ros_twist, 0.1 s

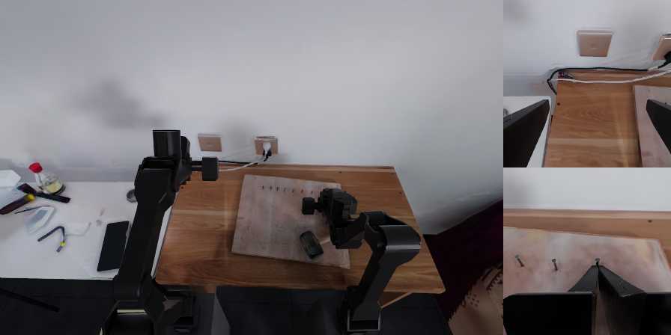R 409 -214 31, 90 3 -43, 3 -100 0, 0. L 348 235 276, 75 0 -66, 0 -100 0, 86. Camera -118 47 838, 63 1 -77, 2 -100 0

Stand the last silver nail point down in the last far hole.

right_twist: {linear: {x: 0.004, y: -0.008, z: -0.002}, angular: {x: 0.00, y: 0.00, z: 0.00}}
right_gripper: {position: 0.000}
left_twist: {linear: {x: 0.000, y: 0.000, z: 0.000}, angular: {x: 0.00, y: 0.00, z: 0.00}}
left_gripper: {position: 0.086}
